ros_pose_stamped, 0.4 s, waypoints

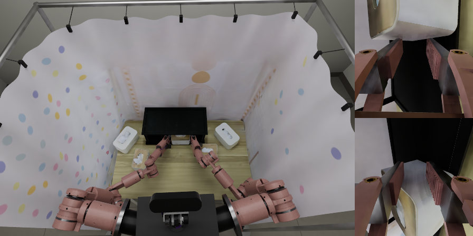R 515 -120 73, 78 11 -61, -62 4 -79, 29. L 525 43 57, 72 -35 -59, -62 4 -78, 31. Camera -85 -11 1402, 50 -1 -86, -4 -100 -1
right_pose: {position: {x: 0.5150, y: -0.1202, z: 0.0731}, orientation: {x: -0.640, y: 0.629, z: -0.267, w: 0.351}}
right_gripper: {position: 0.0288}
left_pose: {position: {x: 0.5245, y: 0.0428, z: 0.0574}, orientation: {x: -0.561, y: 0.694, z: -0.408, w: 0.192}}
left_gripper: {position: 0.0314}

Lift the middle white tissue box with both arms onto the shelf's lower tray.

right_pose: {position: {x: 0.5213, y: -0.1201, z: 0.0662}, orientation: {x: -0.639, y: 0.627, z: -0.264, w: 0.358}}
right_gripper: {position: 0.0295}
left_pose: {position: {x: 0.5311, y: 0.0415, z: 0.0506}, orientation: {x: -0.558, y: 0.695, z: -0.412, w: 0.190}}
left_gripper: {position: 0.0306}
